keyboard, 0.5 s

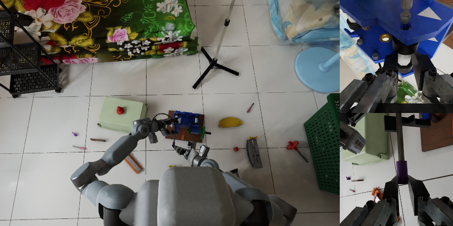R 28 1345 248, -59 64 49, 70 71 -8, 14. L 43 1348 421, 67 61 43, -70 71 9, 17. Camera 1515, 0 95 32, 100 0 0

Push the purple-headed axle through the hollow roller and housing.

R> d1 f2 w2 x14 L> d1 x15
